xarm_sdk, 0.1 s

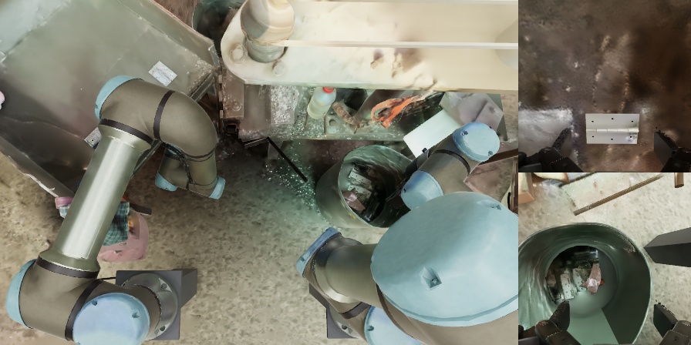R 288 -389 462, -15 7 -99, -76 63 16, 87. L 531 265 23, 24 9 -97, -34 94 0, 86. Camera 158 4 1351, 19 -2 -98, 0 -100 2
right.set_servo_cartesian([287.9, -388.6, 462.4, 171.0, -2.5, -129.1])
right.set_gripper_position(849)
left.set_servo_cartesian([531.2, 265.0, 23.3, -179.9, 14.7, -159.9])
left.set_gripper_position(838)

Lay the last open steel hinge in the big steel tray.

right.set_servo_cartesian([287.9, -388.7, 462.4, 171.1, -2.5, -129.1])
right.set_gripper_position(850)
left.set_servo_cartesian([534.3, 266.3, 12.5, -179.9, 14.6, -159.8])
